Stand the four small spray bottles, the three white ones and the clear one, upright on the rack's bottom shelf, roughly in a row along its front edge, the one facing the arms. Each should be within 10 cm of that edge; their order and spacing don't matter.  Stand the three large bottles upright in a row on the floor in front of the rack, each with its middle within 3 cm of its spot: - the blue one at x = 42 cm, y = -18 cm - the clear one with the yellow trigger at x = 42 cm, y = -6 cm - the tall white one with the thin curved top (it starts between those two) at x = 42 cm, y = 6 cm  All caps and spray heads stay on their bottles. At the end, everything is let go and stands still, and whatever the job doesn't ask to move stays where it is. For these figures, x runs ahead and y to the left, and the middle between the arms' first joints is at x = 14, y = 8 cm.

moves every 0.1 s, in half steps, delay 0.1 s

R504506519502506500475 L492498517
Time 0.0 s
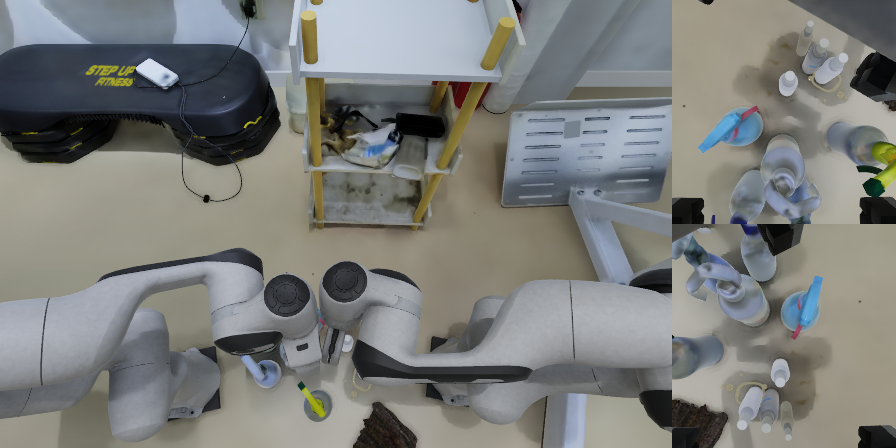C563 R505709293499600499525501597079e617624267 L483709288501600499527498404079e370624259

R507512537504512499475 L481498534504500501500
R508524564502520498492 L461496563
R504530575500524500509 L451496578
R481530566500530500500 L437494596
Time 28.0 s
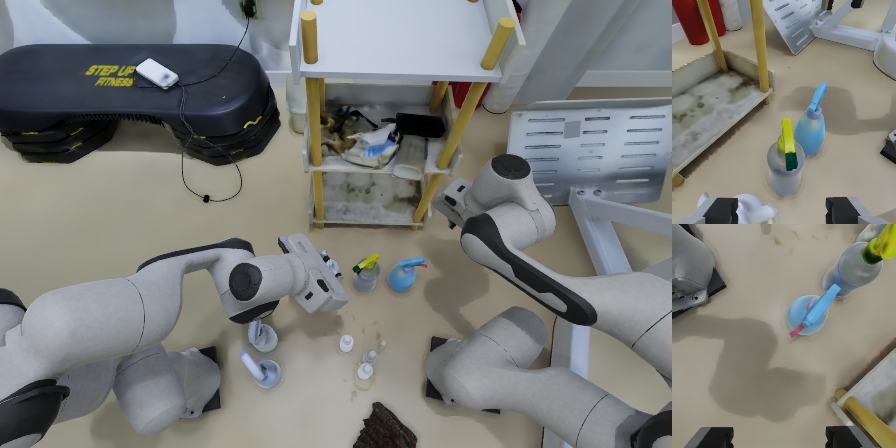C563 R587709351500600500432500573046e627637240 L501710326555574538557500418044e395618257

R604486510500542500500e485506476 L540524431502486498500e556514427
R576490508500532500500e493504489 L529526437502486498500e544518429
R559492508500524498500 L522522444502486500500
R534494504500516498500 L526532429500480500500
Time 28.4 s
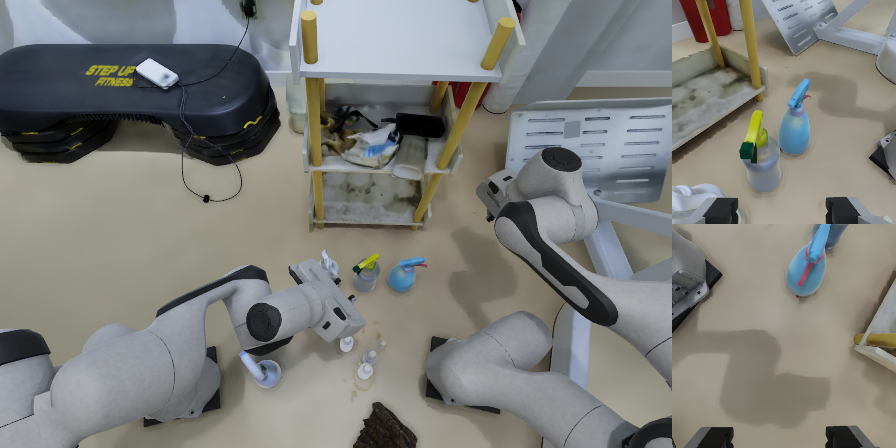C563 R606706353499600500456500590046e624638235 L508714313553573543564500423044e405621242

R522496503500510498500 L532542411500474500500
R508500501 L537558392502464502500
L535566390504456503500
L532572395504450503500e513592389
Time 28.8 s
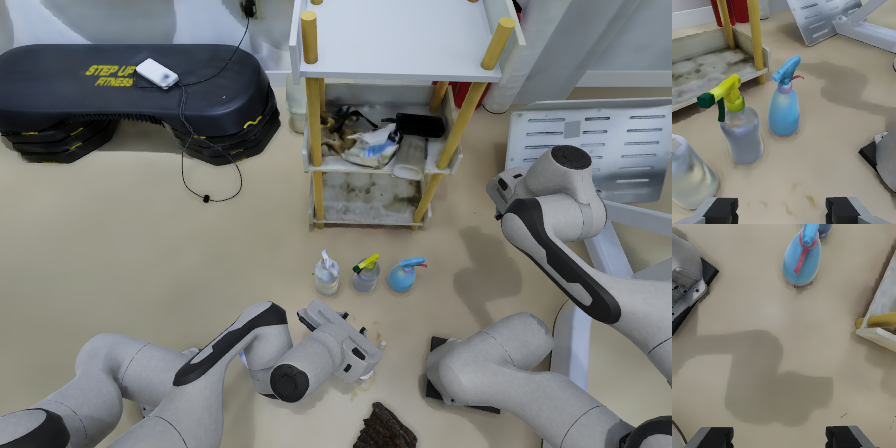C563 R610706353500600500462500592046e622637235 L515726290540573555582500442044e411635218

L529578401500448500500e517582420
L525574415500450500500
L527570419502456502500
L518550440502468500500
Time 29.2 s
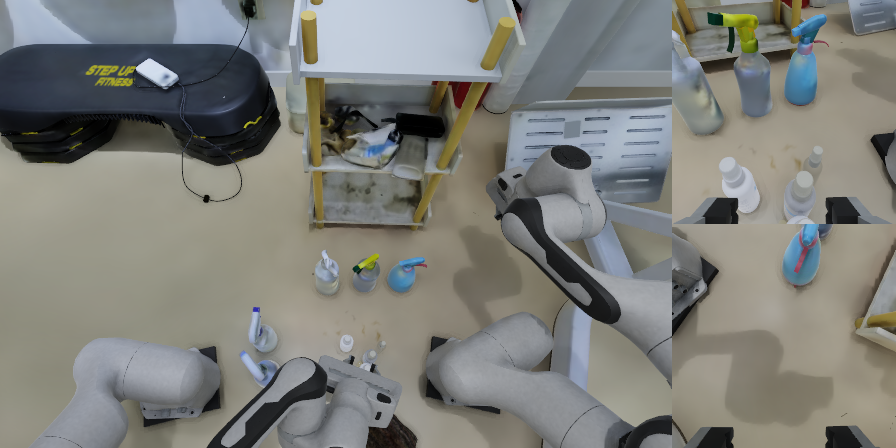C563 R610706353500600500462500592046e622637235 L520741271518573566597500474044e413650202

L514536455498476502500
L509522479498484500500
L506516487500490502500
L501508496
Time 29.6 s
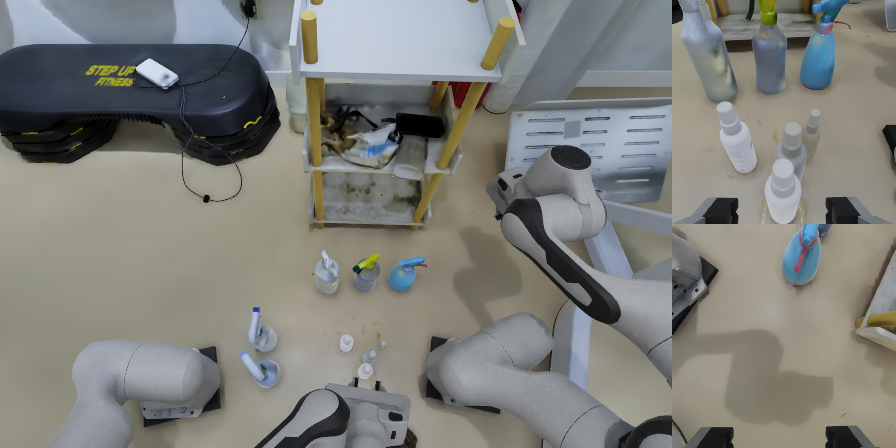C563 R610706353500600500462500592046e622637235 L522746264510573568599500486044e416657198

L500504498
hold
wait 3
L502516512
L505530523
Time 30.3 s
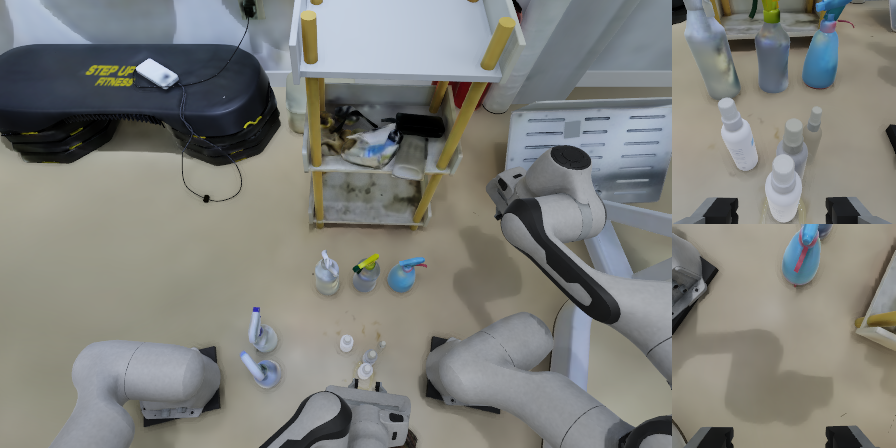C563 R610706353500600500462500592046e622637235 L522747264508573568599501487044e417658197

L507546535
L507550539
L506544533
L504534527
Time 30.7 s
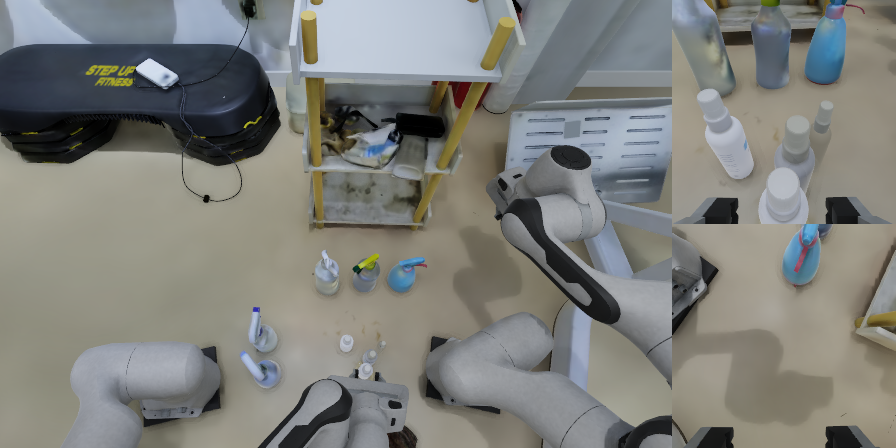C563 R610706353500600500462500592046e622637235 L523756271508573568599501487044e424661198

L504522515500502500494
L503514508500502500494
L502506502500500498460
L500502500500500500467
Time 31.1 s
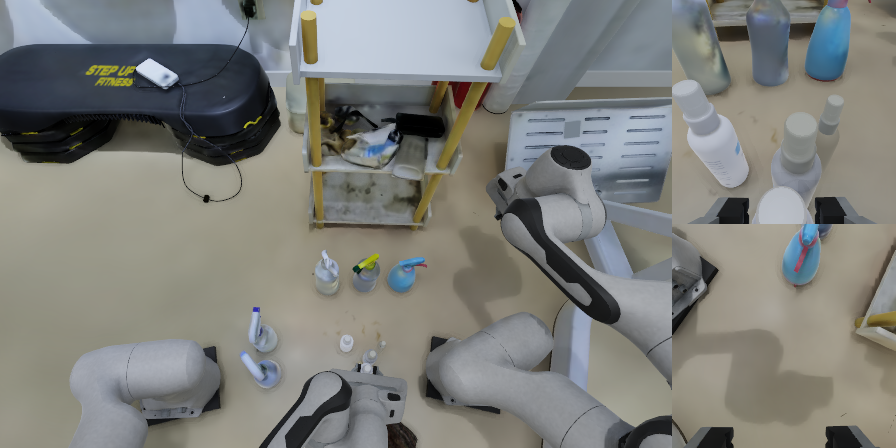C563 R610706353500600500462500592046e622637235 L523760275509573568599500487021e428663198

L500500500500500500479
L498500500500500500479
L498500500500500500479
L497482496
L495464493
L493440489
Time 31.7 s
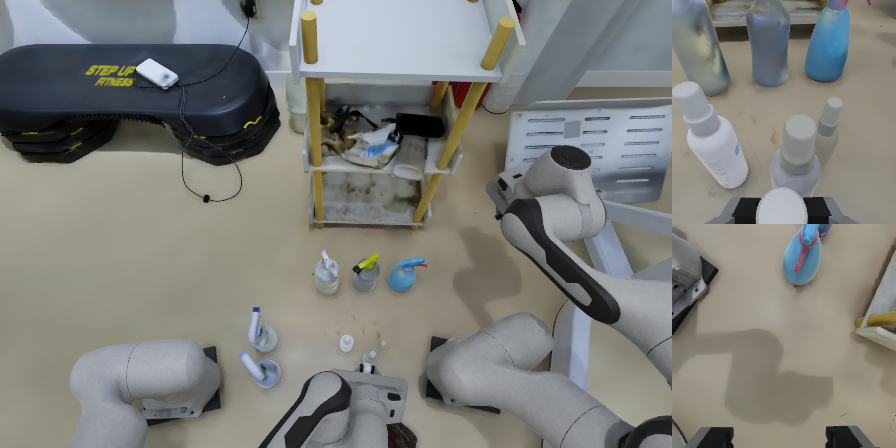C563 R610706353500600500462500592046e622637235 L523757274509573568599500487021e426662198

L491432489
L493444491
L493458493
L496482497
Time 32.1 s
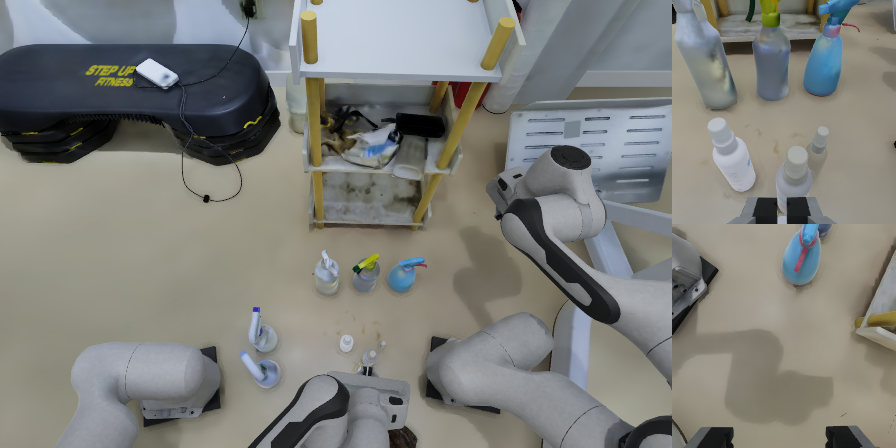C563 R610706353500600500462500592046e622637235 L522747272509573568599500487002e420658199

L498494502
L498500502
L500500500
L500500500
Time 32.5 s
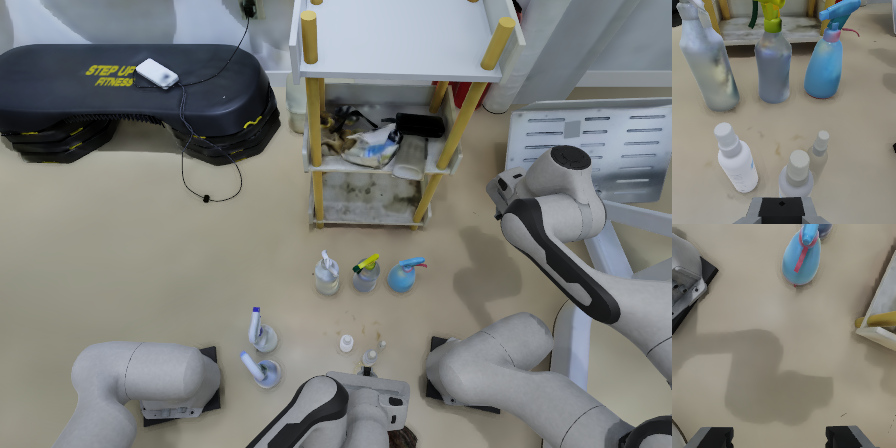C563 R610706353500600500462500592046e622637235 L522745272509573568599500487000e419657199

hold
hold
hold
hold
